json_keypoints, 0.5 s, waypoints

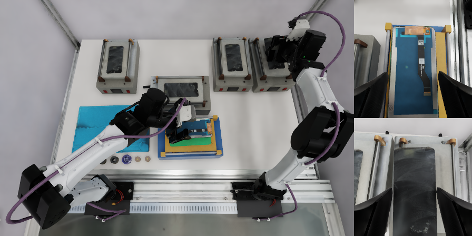R 567 -398 178, 88 5 -48, 7 -100 3, 68. L 222 -14 187, 5 -88 -48, -100 -7 3, 75. Camera 20 24 844, 34 0 -94, 0 -100 0
{"right": {"points": [461.6, -404.0, 235.1, 564.1, -354.5, 176.9, 570.0, -442.3, 179.3]}, "left": {"points": [216.5, 91.6, 244.8, 174.8, -17.0, 189.0, 269.3, -10.2, 185.7]}}

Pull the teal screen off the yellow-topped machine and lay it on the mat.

{"right": {"points": [361.0, -225.1, 239.1, 465.3, -180.6, 182.3, 469.2, -262.5, 184.6]}, "left": {"points": [185.6, 225.8, 234.8, 197.7, 113.1, 178.8, 267.9, 149.6, 176.7]}}
